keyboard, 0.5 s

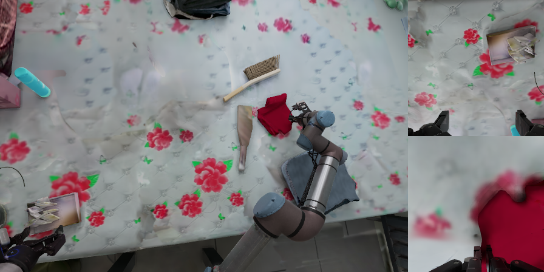R 682 1181 419, 5 95 30, -99 0 16, 9. L -374 816 -98, -2 88 48, -100 -1 -3, 88. Camera 1242, 13 96 25, 99 -14 0

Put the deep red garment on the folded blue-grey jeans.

R> x9
